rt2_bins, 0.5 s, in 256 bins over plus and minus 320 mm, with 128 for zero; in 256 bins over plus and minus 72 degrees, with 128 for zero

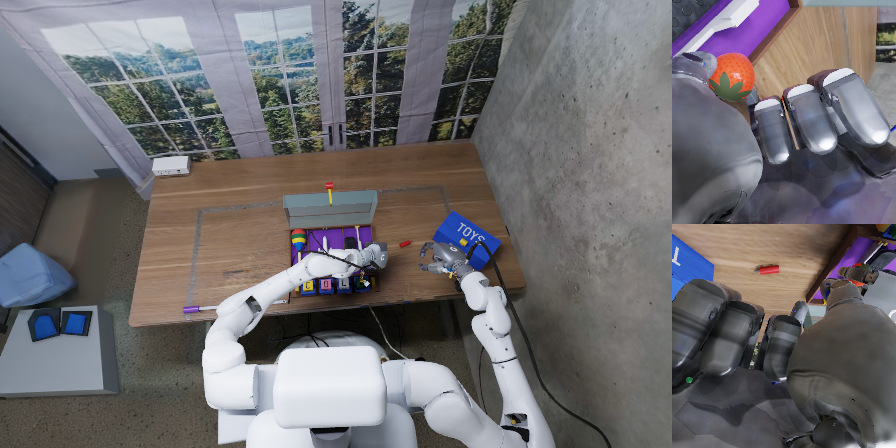R 426 -299 190, 12 40 -91, -96 29 0, 22, tips -43 -151 240, -40 -180 240, -15 -141 140, 8 -146 132, 23 -149 128. L 495 -133 69, 63 23 -74, 32 -95 -2, 33, tips -62 140 232, -64 184 233, -27 144 136, -6 144 133, 13 147 129. Camera -112 -8 1353, 51 0 -86, 0 -100 0

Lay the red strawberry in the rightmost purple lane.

0 128 128 128 128 128 128 188 128 128 128 128 128 128 128 128 128 128 128 128 128 128 128 128 128 119 124 128 127 255 128 128 128 128 128 128 128 128 128 128 128 128 128 128 128
